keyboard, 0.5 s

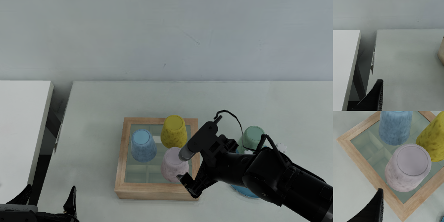R 63 558 219, -43 82 39, 68 0 74, 95. L -283 607 167, 1 33 94, 100 4 -3, 100. Camera 763, -1 84 55, 100 1 0

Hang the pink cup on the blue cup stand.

R> a10 r1 w2 k1 q1 l1 x1
